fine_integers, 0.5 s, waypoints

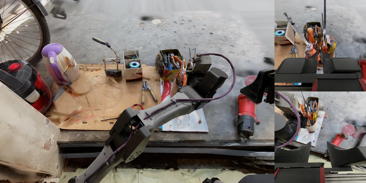R 305 -372 295, 83 24 -51, 26 -97 -3, 59. L 462 -225 182, 97 -3 -25, -1 -100 5, 13. Camera -8 3 700, 59 3 -80, 1 -100 -2
30496,-37219,29498,-25865,-3172,-14614,5913,46238,-22493,18156,24443,318,18917,1348

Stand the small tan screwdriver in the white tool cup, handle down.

30562,-37214,29538,-25921,-3300,-14657,6012,39926,-21923,23552,24254,196,18829,5013
